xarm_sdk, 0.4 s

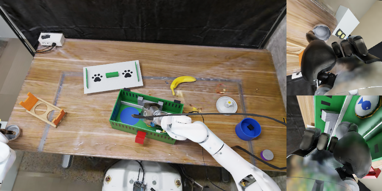R 497 -37 67, 42 -26 -87, -51 -86 1, 61, tips -34 -127 242, -33 -201 243, -7 -144 142, 13 -146 137, 32 -150 128. L 378 671 75, 1 -1 -100, 27 96 0, 90, tips -45 119 233, -47 225 233, -12 153 144, 5 159 133, 24 162 123. Camera 111 -8 1038, 46 2 -89, 5 -100 0
right.set_servo_cartesian([496.8, -37.3, 67.0, 179.2, -29.7, -30.5])
right.set_gripper_position(542)
right.move_thumb(-34.1, -126.8, 241.6)
right.move_index(-32.5, -201.1, 242.7)
right.move_middle(-7.5, -144.2, 142.1)
right.move_ring(12.7, -145.8, 137.2)
right.move_little(32.1, -149.6, 127.9)
left.set_servo_cartesian([377.9, 671.1, 74.7, -179.8, 0.4, 164.5])
left.set_gripper_position(802)
left.move_thumb(-45.2, 119.5, 232.8)
left.move_index(-47.2, 225.2, 233.1)
left.move_middle(-12.3, 152.7, 144.3)
left.move_ring(5.3, 158.6, 133.1)
left.move_little(24.0, 162.3, 122.8)

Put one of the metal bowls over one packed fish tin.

right.set_servo_cartesian([494.0, -36.3, 55.9, 179.1, -30.8, -30.1])
right.set_gripper_position(145)
left.set_gripper_position(828)
left.move_index(-47.1, 224.9, 233.2)
